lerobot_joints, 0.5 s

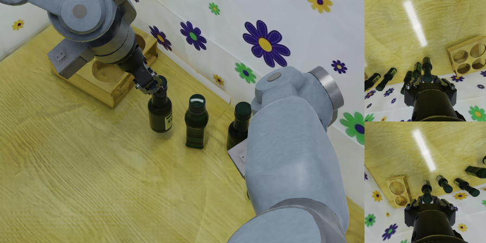R joints 64 58 -114 89 0 21 -47, 576 -243 169, 24 -9 -97, 34 94 0, 32. L joints -56 -61 97 -99 26 -26 43, 553 70 171, 37 -11 -92, 28 96 0, 32. Camera 123 -395 1065, 39 36 -85, 68 -73 0
{"right_j1.pos": 63.7, "right_j2.pos": 58.2, "right_j3.pos": -114.5, "right_j4.pos": 88.8, "right_j5.pos": -0.2, "right_j6.pos": 21.4, "right_j7.pos": -46.9, "right_grip.pos": 31, "left_j1.pos": -55.7, "left_j2.pos": -61.2, "left_j3.pos": 96.7, "left_j4.pos": -99.1, "left_j5.pos": 25.9, "left_j6.pos": -26.2, "left_j7.pos": 43.4, "left_grip.pos": 31}

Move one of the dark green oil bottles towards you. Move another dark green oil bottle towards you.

{"right_j1.pos": 65.9, "right_j2.pos": 52.4, "right_j3.pos": -115.3, "right_j4.pos": 93.7, "right_j5.pos": -21.3, "right_j6.pos": 35.6, "right_j7.pos": -33.5, "right_grip.pos": 0, "left_j1.pos": -56.1, "left_j2.pos": -57.2, "left_j3.pos": 96.5, "left_j4.pos": -103.2, "left_j5.pos": 44.9, "left_j6.pos": -37.3, "left_j7.pos": 27.4, "left_grip.pos": 0}
